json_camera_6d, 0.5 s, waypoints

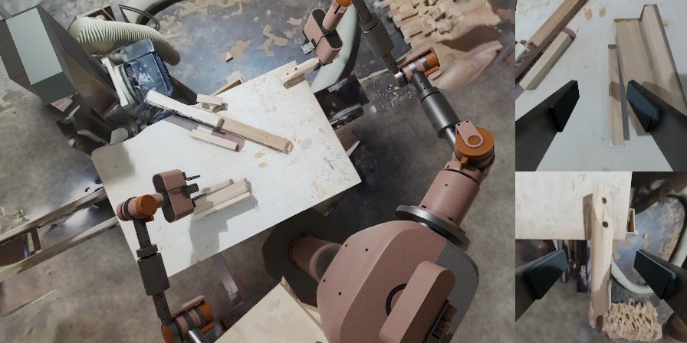R 183 -391 1197, -16 23 96, -46 -88 14, 77. L -192 48 1138, 49 -18 85, 32 95 2, 54. Camera 1275, 0 -15 -99
{"right": {"position": [0.183, -0.391, 1.197], "rotation": [-0.875, 0.417, -0.246, -0.458, -0.878, 0.139], "gripper": 0.077}, "left": {"position": [-0.192, 0.048, 1.138], "rotation": [0.811, -0.264, -0.522, 0.320, 0.947, 0.019], "gripper": 0.054}}

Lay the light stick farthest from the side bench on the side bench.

{"right": {"position": [0.185, -0.390, 1.201], "rotation": [-0.876, 0.417, -0.240, -0.457, -0.877, 0.145], "gripper": 0.078}, "left": {"position": [-0.188, 0.051, 1.174], "rotation": [0.762, -0.246, -0.599, 0.319, 0.948, 0.016], "gripper": 0.040}}
